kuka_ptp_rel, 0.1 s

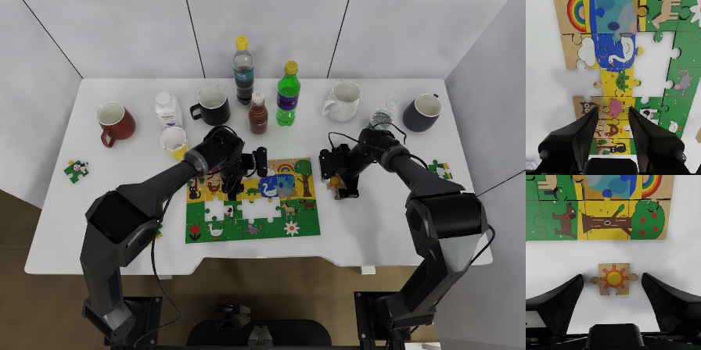R joints 7 110 -67 13 51 -93, 342 -222 13, -1 19 -98, 100 5 0, 95. L joints -38 117 -89 2 64 50, 327 59 37, 0 -2 -100, -100 -3 0, 48. Camera 0 -8 850, 39 -1 -92, -1 -100 0

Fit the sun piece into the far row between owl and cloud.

R: PTP_REL {A1 0.00, A2 -0.04, A3 0.00, A4 -0.01, A5 -0.07, A6 0.09}
R: GRIP(70.6)
L: GRIP(48.2)
